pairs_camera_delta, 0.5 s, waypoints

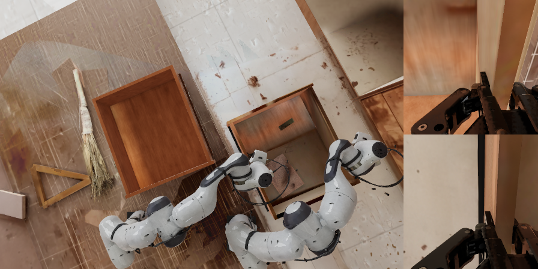R 775 90 1348, 9 8 99, -91 41 4, 20. L 257 122 1399, -8 -23 97, -90 43 3, 20. Camera 1500, -9 -7 -99

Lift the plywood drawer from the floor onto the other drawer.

R: position x=+0 y=-3 z=-6 rotation rx=+0.0 ry=+0.2 rz=-0.1 grip=-20 | L: position x=+2 y=-1 z=-10 rotation rx=+0.2 ry=+0.9 rz=+0.0 grip=-18
